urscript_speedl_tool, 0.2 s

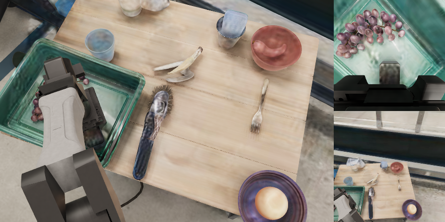R -205 737 255, -10 97 22, 92 0 39, 46. Camera 756, 0 92 39, 100 0 0

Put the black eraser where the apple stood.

speedl(in_tool([-0.001, -0.001, -0.005, 0.00, 0.01, 0.02]), a=5)
rq_move(255)
